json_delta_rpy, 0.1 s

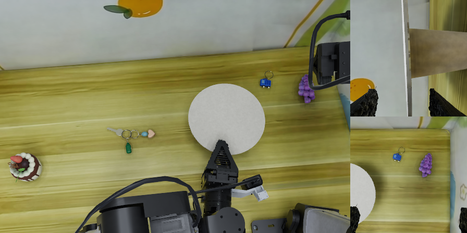R 277 -274 301, 48 0 -88, -1 -100 -1, 94. L 189 -66 99, 98 -18 -6, -5 5 -100, 50. Camera -10 52 834, 36 -3 -93, -8 -100 0

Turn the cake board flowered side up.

{"left": {"position": {"x": -0.1, "y": 0.6, "z": -0.1}}}
